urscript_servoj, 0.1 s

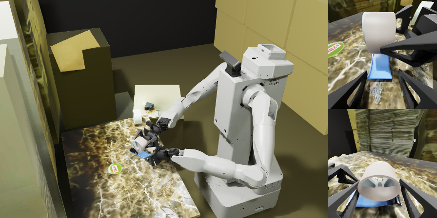R joints -34 -27 47 102 -44 -19 -21, 700 38 71, 87 48 -7, 49 -87 1, 89. L joints 39 46 -41 -97 42 37 34, 667 111 23, 42 -75 -50, -87 -49 1, 75. Torso joints -555. Base. Camera 1095 1440 1307, -30 -77 -56, -93 36 0
servoj([-0.5962, -0.4695, 0.8130, 1.7885, -0.7761, -0.3395, -0.3591]) # right
rq_move(3) # right
servoj([0.6826, 0.8114, -0.7168, -1.7014, 0.7270, 0.6390, 0.5901]) # left
rq_move(42) # left
set_torso([-0.555])
set_base([0.000, 0.000, 0.0000])

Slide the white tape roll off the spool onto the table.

servoj([-0.5960, -0.4670, 0.8130, 1.7884, -0.7761, -0.3401, -0.3593]) # right
servoj([0.6835, 0.8103, -0.7176, -1.7012, 0.7267, 0.6386, 0.5897]) # left
rq_move(44) # left
set_base([0.000, 0.000, 0.0004])
